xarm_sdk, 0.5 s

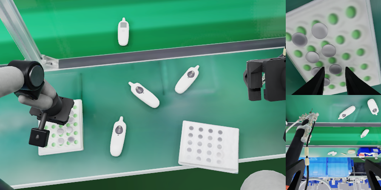R 278 -245 362, 56 2 -83, -2 100 0, 89. L 372 224 28, 0 0 -100, 32 95 0, 31. Camera 11 20 860, 45 -4 -89, -10 -100 0
right.set_servo_cartesian([278.0, -244.7, 361.9, 179.7, 34.1, -178.8])
right.set_gripper_position(843)
left.set_servo_cartesian([372.3, 223.8, 27.7, 179.8, 0.2, 161.4])
left.set_gripper_position(289)

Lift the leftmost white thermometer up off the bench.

left.set_servo_cartesian([372.9, 224.1, 28.2, 179.4, 0.0, 161.7])
left.set_gripper_position(584)
